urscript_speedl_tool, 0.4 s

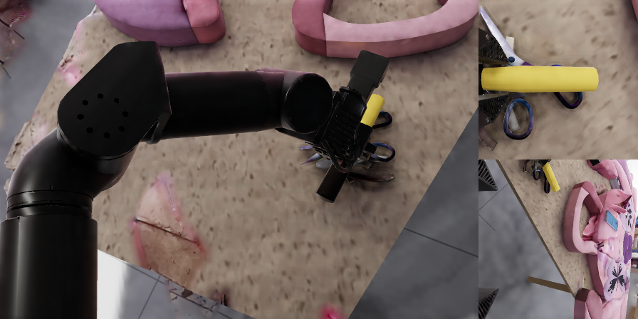R 456 542 85, -24 59 77, 96 0 29, 103. L 53 808 317, 12 97 21, 86 0 -50, 36. Camera 858, -20 92 35, 98 21 0

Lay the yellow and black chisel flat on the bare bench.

speedl(in_tool([0.000, 0.000, 0.000, 0.00, 0.00, 0.00]), a=5) # right
rq_move(0) # right
speedl(in_tool([0.020, 0.001, -0.080, 0.00, 0.00, 0.00]), a=5) # left
rq_move(255) # left
